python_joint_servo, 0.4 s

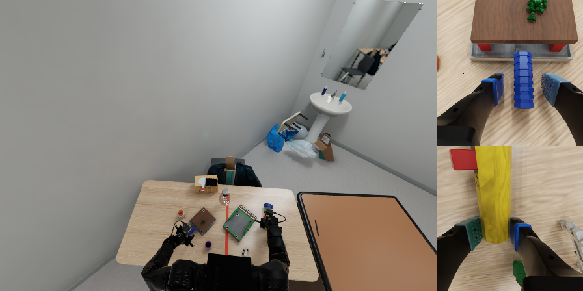R joints 34 24 -19 43 32 -6 -50, 331 -278 20, 11 -5 -99, -24 -97 3, 30. L joints -7 -48 37 59 -28 -26 -14, 278 212 25, 54 -47 -70, -65 -76 0, 44. Camera -75 47 1195, 70 1 -72, 4 -100 2
right.servo_j([0.598, 0.415, -0.333, 0.748, 0.565, -0.111, -0.881])
right.gripper.move(0.030)
left.servo_j([-0.119, -0.834, 0.649, 1.025, -0.484, -0.459, -0.238])
left.gripper.move(0.044)

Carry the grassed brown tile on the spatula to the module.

right.gripper.move(0.000)
left.gripper.move(0.000)
